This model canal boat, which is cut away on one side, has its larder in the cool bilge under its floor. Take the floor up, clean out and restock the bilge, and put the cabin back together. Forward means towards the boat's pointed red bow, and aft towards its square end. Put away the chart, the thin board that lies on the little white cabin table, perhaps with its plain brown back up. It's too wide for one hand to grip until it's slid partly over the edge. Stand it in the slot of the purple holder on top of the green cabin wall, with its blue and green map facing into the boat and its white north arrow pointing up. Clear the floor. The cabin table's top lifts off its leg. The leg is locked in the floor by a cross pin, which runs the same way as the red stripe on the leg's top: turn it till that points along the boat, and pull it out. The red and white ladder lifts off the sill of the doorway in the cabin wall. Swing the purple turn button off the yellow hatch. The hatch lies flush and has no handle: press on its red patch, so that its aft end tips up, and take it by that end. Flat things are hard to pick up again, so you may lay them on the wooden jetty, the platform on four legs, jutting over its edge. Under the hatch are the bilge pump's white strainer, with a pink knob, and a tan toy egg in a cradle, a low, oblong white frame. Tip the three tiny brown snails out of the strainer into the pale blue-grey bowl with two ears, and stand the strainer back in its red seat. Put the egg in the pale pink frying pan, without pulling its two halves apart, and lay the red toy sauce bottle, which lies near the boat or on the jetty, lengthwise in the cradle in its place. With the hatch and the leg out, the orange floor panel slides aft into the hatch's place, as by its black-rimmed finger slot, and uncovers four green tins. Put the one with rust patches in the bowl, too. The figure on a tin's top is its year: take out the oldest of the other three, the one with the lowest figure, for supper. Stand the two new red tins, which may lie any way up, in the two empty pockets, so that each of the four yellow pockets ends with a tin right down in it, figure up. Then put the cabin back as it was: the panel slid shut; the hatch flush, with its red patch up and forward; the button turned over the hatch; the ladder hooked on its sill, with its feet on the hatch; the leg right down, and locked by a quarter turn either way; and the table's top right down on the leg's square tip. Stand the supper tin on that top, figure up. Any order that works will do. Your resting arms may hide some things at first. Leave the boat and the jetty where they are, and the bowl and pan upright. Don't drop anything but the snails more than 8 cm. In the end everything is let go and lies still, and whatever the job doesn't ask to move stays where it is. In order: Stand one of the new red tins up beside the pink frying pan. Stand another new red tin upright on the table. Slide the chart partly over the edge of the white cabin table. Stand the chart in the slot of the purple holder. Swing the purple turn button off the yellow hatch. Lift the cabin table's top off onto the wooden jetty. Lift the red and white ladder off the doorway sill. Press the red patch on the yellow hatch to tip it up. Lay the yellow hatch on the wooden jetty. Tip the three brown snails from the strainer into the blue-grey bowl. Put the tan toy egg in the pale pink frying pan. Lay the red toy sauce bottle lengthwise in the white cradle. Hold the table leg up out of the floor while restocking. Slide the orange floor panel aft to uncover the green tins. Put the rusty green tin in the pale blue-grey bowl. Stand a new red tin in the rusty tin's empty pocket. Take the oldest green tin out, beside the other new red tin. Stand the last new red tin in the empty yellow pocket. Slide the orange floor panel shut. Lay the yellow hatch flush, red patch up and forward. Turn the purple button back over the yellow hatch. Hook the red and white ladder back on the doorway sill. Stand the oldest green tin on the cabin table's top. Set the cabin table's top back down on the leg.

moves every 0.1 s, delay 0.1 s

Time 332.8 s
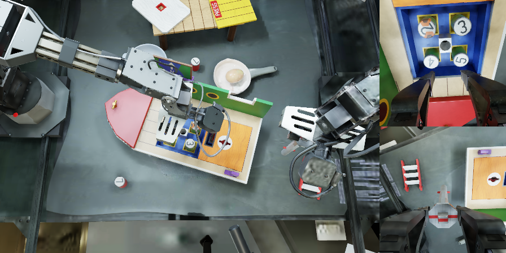C573 R563655288500600499595499468038 L491684305500600500472499404035

hold
hold
L505502501503493497500
L510503502504485494500
L512505502504482492500
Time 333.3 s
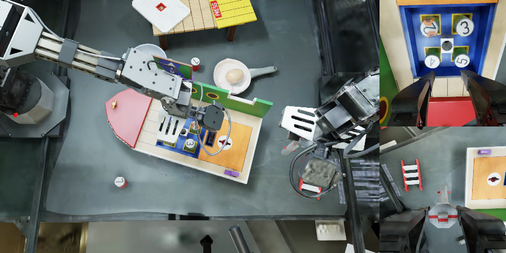C573 R563655288500600499595499468038 L492685306502600501478502402035

L513506502504481491500
L514506503504481490500
L514506502503481490500
L514506503502481490505
